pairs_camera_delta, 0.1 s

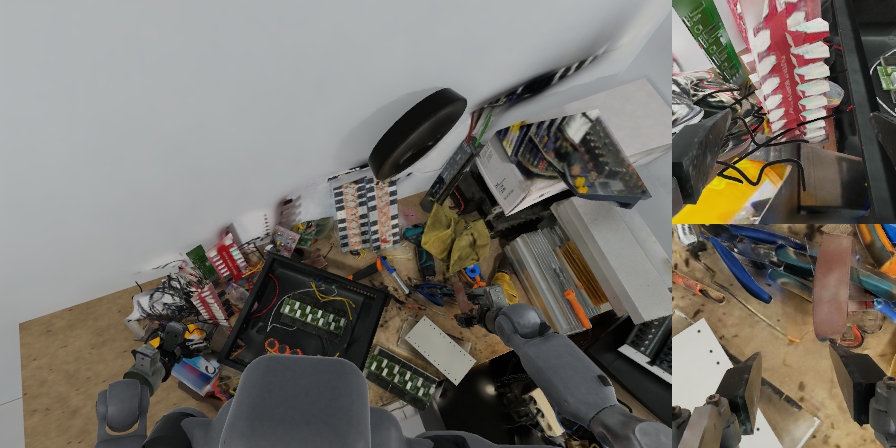R 372 263 1294, -15 12 98, 94 -28 18, 48. L -361 259 1174, 26 -38 89, 93 33 -13, 88. Camera 1351, 2 -48 -88

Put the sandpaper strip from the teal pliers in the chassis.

R: position x=+12 y=-9 z=+5 rotation rx=-1.1 ry=+1.6 rz=+2.0 grip=-1
